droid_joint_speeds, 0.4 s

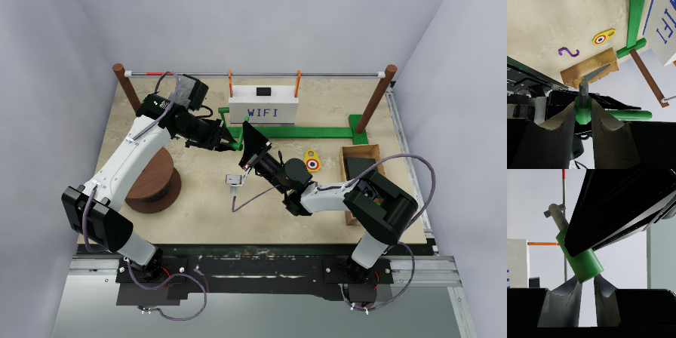R joints 51 97 39 75 0 -109, 320 30 283, 61 74 29, -41 -1 91, 11. L joints -27 88 93 -68 18 -99, 281 67 258, 23 -46 -86, 88 -28 38, 19. Camera -171 11 957, 48 -1 -88, 0 -100 1

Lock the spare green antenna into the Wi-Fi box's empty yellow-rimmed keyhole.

[-0.01, 0.01, 0.00, 0.01, 0.00, 0.00, 1.00, 0.02, -0.01, 0.06, -0.08, 0.03, 0.01, 0.56]
